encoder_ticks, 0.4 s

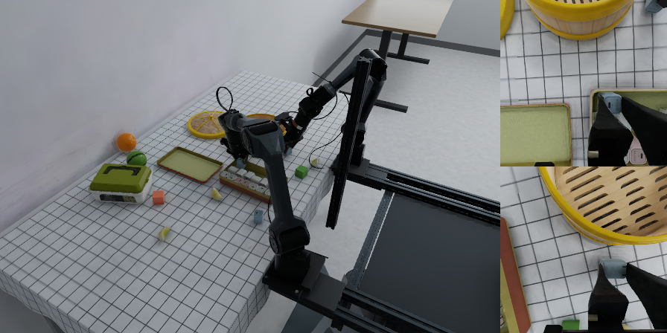R joints 33 78 -29 -25 30 68, 224 -214 33, 31 -7 -95, -23 -97 -1, 36. L joints -37 120 -94 -18 55 65, 334 -31 56, 0 -34 -94, -100 7 -3, 29. Camera -213 932 875, 37 -70 -61, -88 -47 1
2421,2933,1714,1765,2387,2820,36,1622,3419,977,1840,2677,2789,29

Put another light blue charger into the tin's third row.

2424,2945,1713,1763,2387,2828,22,1624,3430,984,1835,2673,2794,17
